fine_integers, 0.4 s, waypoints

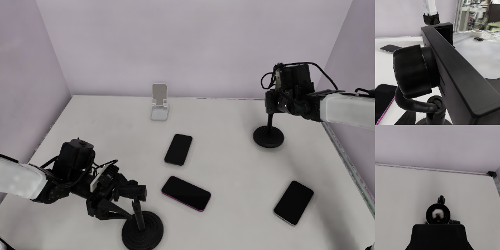R 490 -271 204, 84 -4 -54, 2 -99 10, 35. L 143 138 137, -32 -94 -15, -95 31 6, 51. Camera -170 4 676, 75 1 -67, 2 -100 1
48990,-27107,20426,26829,1079,14729,3477,14282,13805,13654,10952,-14276,8629,5113

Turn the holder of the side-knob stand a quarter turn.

49082,-27153,19336,26803,998,14746,1339,14382,12946,13610,10524,-14628,8748,5216
